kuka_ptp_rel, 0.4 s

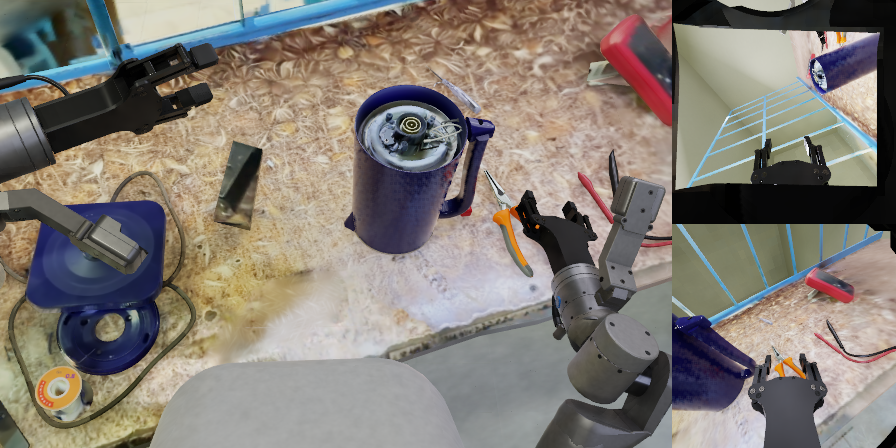R joints -2 -11 20 -133 1 62 12, 481 -292 99, 94 -2 -33, -11 -96 -25, 53. L joints -40 46 0 -118 8 -29 -58, 428 114 377, 52 -85 -7, 24 23 -94, 62. Camera 19 6 803, 52 -2 -85, 0 -100 3

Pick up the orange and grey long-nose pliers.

R: PTP_REL {A1 2.39, A2 1.39, A3 -4.08, A4 0.81, A5 9.77, A6 6.12, A7 -15.79}
R: GRIP(43.8)
L: PTP_REL {A1 -8.76, A2 -1.21, A3 6.54, A4 2.58, A5 5.13, A6 -6.28, A7 -1.69}
L: GRIP(58.1)
